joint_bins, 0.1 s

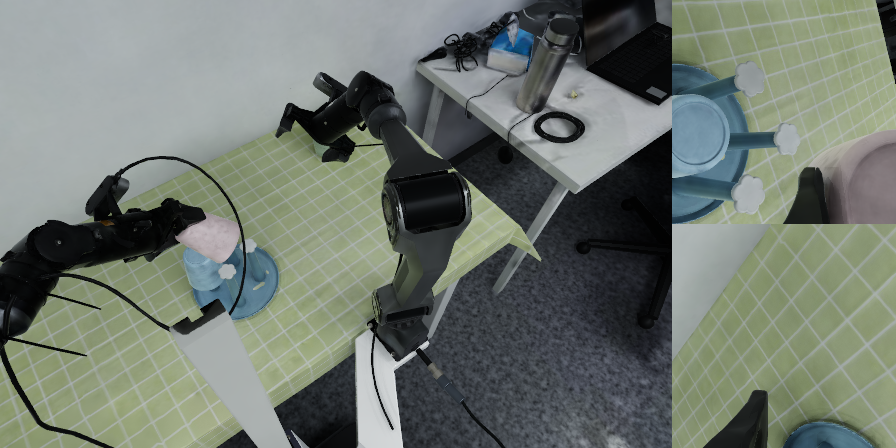R joints -23 82 -64 36 55 7, 352 -338 232, 55 27 -79, -54 -61 -58, 100. L joints -40 89 -76 -39 42 -10, 273 -57 280, 21 -76 -62, -29 -65 70, 59. Camera -208 -3 878, 46 -34 -82, -59 -81 0

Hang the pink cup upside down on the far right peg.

128 134 123 121 125 125 255 126 129 125 135 129 128 121
